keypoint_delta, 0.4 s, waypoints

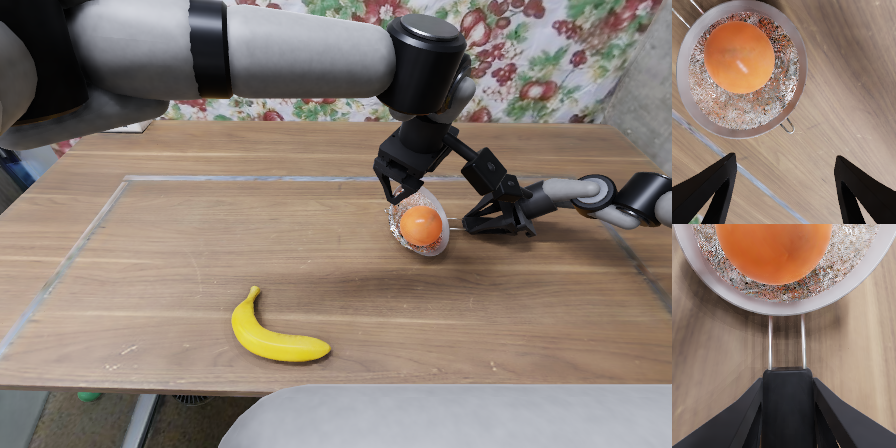R 263 462 446, -73 67 16, -6 -29 95, 30. L 101 317 387, -7 98 16, -61 9 -79, 61. Base. Camera 486, 0 72 69, 100 1 0

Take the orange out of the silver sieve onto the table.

R500500500500498507501502493 L562566538482499483505502508
